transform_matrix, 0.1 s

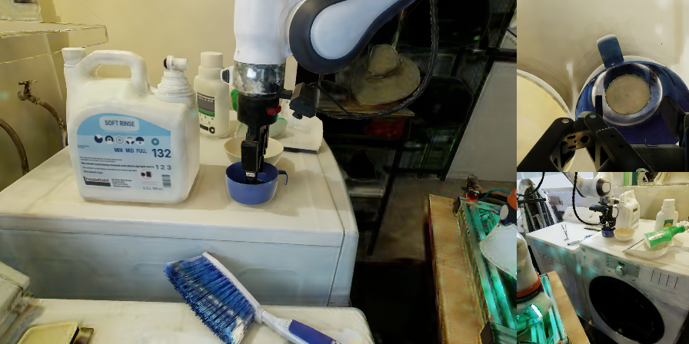R 550 234 46, -2 1 -100, -22 97 1, 59. Camera 336 723 339, 34 -81 -47, -91 -41 5
matrix: -0.974 -0.224 -0.017 0.550 -0.225 0.974 0.011 0.234 0.014 0.014 -1.000 0.046; gripper: 0.059

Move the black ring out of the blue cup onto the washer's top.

matrix: -0.976 -0.218 -0.005 0.550 -0.218 0.976 0.002 0.233 0.004 0.003 -1.000 0.025
